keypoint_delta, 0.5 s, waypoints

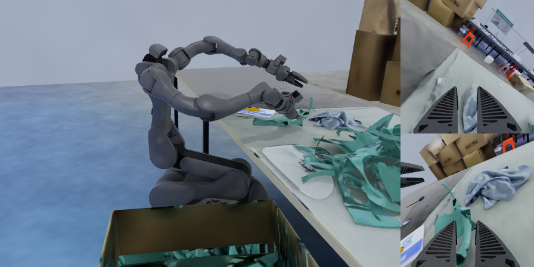R 519 555 1798, 55 46 70, 52 46 -72, 43. L 601 432 2035, 89 46 -3, 28 -60 -75, 44. Base. Camera 619, 0 34 94, 100 0 0

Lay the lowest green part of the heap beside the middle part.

R476412472498498503502503496 L500500500501498496499503503
